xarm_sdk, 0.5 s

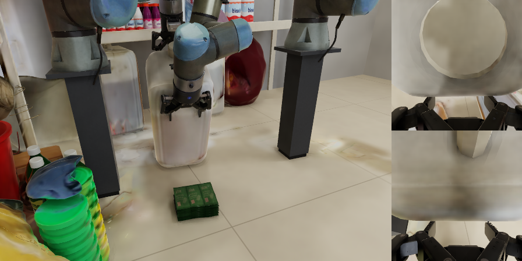R -84 101 271, 59 -6 -81, -11 -99 0, 88. L 153 76 408, 28 -3 -96, 11 99 0, 88. Camera -839 280 576, 88 -25 -42, -29 -96 -3
right.set_servo_cartesian([-83.6, 100.7, 271.3, -180.0, -36.2, -6.0])
right.set_gripper_position(850)
left.set_servo_cartesian([153.0, 75.9, 408.4, -179.8, 16.5, 174.0])
left.set_gripper_position(850)

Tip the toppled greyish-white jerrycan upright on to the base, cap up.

right.set_servo_cartesian([-78.9, 100.8, 275.0, -180.3, -35.2, -5.9])
left.set_servo_cartesian([159.0, 74.9, 406.7, -180.0, 15.5, 173.6])
